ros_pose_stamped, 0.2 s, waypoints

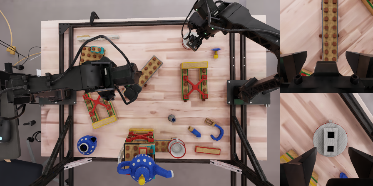R 265 -219 106, 11 14 -98, 78 -63 0, 53. L 62 98 221, 11 -24 -96, -66 -74 11, 76. Camera -2 8 850, 0 5 -100, 0 -100 -5
right_pose: {position: {x: 0.2647, y: -0.2186, z: 0.1059}, orientation: {x: -0.898, y: -0.430, z: -0.079, w: 0.039}}
right_gripper: {position: 0.0528}
left_pose: {position: {x: 0.0620, y: 0.0976, z: 0.2215}, orientation: {x: 0.928, y: -0.348, z: 0.095, w: 0.093}}
left_gripper: {position: 0.0760}

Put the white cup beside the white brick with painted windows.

right_pose: {position: {x: 0.2662, y: -0.2170, z: 0.0875}, orientation: {x: -0.900, y: -0.428, z: -0.076, w: 0.039}}
right_gripper: {position: 0.0518}
left_pose: {position: {x: 0.0620, y: 0.0976, z: 0.2214}, orientation: {x: 0.928, y: -0.347, z: 0.096, w: 0.093}}
left_gripper: {position: 0.0766}
